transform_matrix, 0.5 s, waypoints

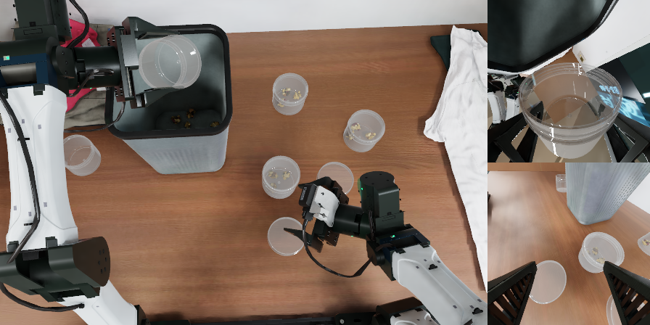R 237 -82 97, 36 78 -51, 93 -37 8, 94. L 403 130 385, 27 -89 -35, 86 6 51, 79. Camera 26 37 922, 36 -1 -93, -4 -100 0
right matrix: 0.126 0.925 0.358 0.237 0.501 -0.371 0.782 -0.082 0.856 0.081 -0.510 0.097; gripper: 0.094
left matrix: 0.431 0.860 0.274 0.403 0.442 0.064 -0.895 0.130 -0.787 0.506 -0.353 0.385; gripper: 0.079

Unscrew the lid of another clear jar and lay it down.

right matrix: 0.375 0.702 0.606 0.299 0.365 -0.712 0.599 -0.084 0.852 -0.004 -0.524 0.114; gripper: 0.095
left matrix: 0.425 0.861 0.278 0.402 0.437 0.074 -0.896 0.133 -0.793 0.502 -0.345 0.388; gripper: 0.039
